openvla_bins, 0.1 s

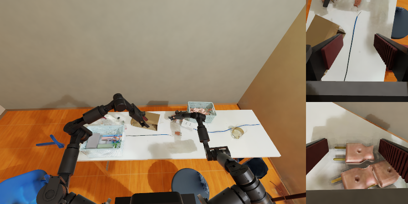R 202 142 1462, -38 9 92, 82 -43 38, 84. L -46 165 1091, 46 53 71, 21 72 -66, 56. Camera 1198, 0 -67 -75

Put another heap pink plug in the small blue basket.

128 128 128 128 128 129 241 128 128 128 128 128 128 174
